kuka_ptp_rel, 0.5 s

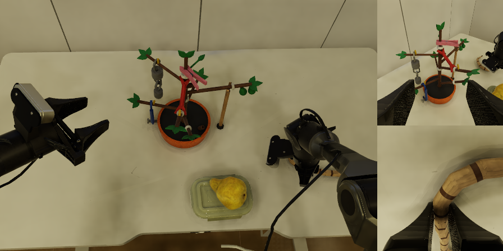R joints 8 117 -70 -27 53 -53, 364 -333 16, 2 -36 -93, 97 -23 11, 16. L joints 1 67 -50 -79 47 91, 327 163 318, 66 -69 -31, -72 -69 1, 60. Camera -2 0 855, 50 -2 -86, 1 -100 3

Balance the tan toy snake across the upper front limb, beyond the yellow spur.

R: PTP_REL {A1 0.14, A2 -4.55, A3 -3.25, A4 2.93, A5 7.18, A6 -3.41}
R: GRIP(0.0)
L: GRIP(59.9)
